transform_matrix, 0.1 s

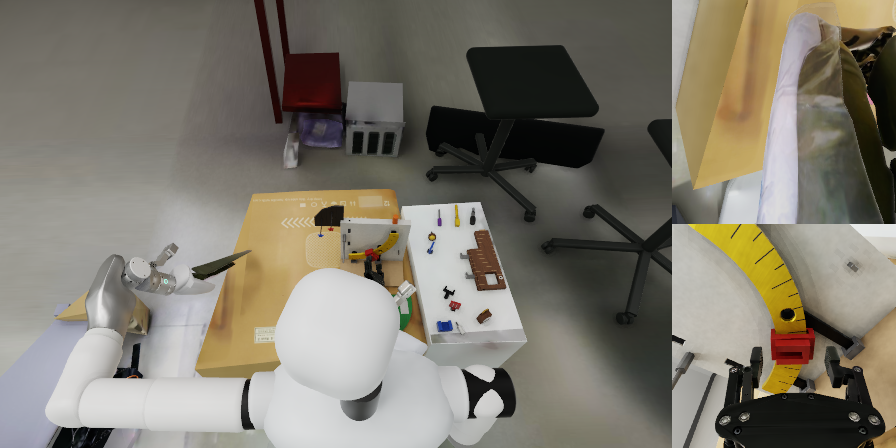R 492 -103 53, 100 -8 -3, -7 -56 -83, 56. L 384 417 113, 19 -48 -86, 19 -84 51, 70. Camera -160 33 1250, 56 -1 -83, -4 -100 -1
right matrix: -0.046 -0.069 0.997 0.492 -0.828 -0.556 -0.077 -0.103 0.559 -0.828 -0.032 0.053; gripper: 0.056
left matrix: 0.962 0.195 0.192 0.384 0.265 -0.837 -0.478 0.417 0.068 0.511 -0.857 0.113; gripper: 0.070

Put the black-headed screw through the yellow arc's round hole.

right matrix: -0.011 -0.134 0.991 0.481 -0.829 -0.553 -0.084 -0.133 0.559 -0.822 -0.105 0.065; gripper: 0.057
left matrix: 0.962 0.196 0.192 0.384 0.266 -0.837 -0.478 0.418 0.067 0.511 -0.857 0.113
